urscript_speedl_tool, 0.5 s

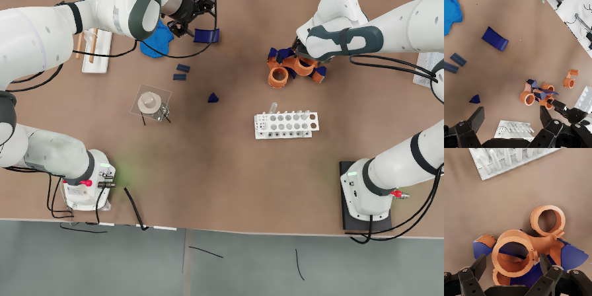R 325 1030 618, -1 100 -1, -95 -1 32, 88. L -64 818 615, 45 87 21, 77 -50 41, 88. Camera 1154, -1 97 25, 100 1 0

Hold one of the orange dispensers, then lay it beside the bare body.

speedl(in_tool([0.000, -0.001, 0.048, 0.00, 0.00, 0.00]), a=5) # right
rq_move(1) # right
speedl(in_tool([0.000, 0.000, 0.000, 0.00, 0.00, 0.00]), a=5) # left
rq_move(0) # left
